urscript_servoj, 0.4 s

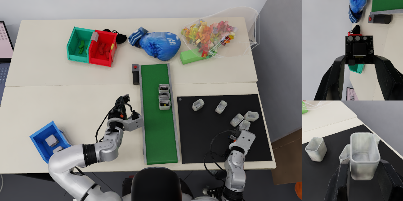R joints 2 -27 -32 -30 43 52 -22, 284 -340 97, 84 -42 -35, -44 -90 1, 30. L joints -89 71 -78 -40 -37 68 17, 366 124 188, 94 -10 -31, -32 -7 -94, 35. Camera 30 8 1008, 39 1 -92, 0 -100 -1
servoj([0.0265, -0.4710, -0.5590, -0.5322, 0.7494, 0.9125, -0.3892]) # right
rq_move(163) # right
servoj([-1.5599, 1.2470, -1.3661, -0.7008, -0.6514, 1.1811, 0.3032]) # left
rq_move(145) # left

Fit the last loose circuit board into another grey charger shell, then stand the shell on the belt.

servoj([-0.0589, -0.5900, -0.3388, -0.7052, 0.8919, 1.0701, -0.2242]) # right
rq_move(206) # right
servoj([-2.2357, 1.1423, -2.0363, -0.8036, -0.1620, 1.0035, -0.2866]) # left
rq_move(186) # left
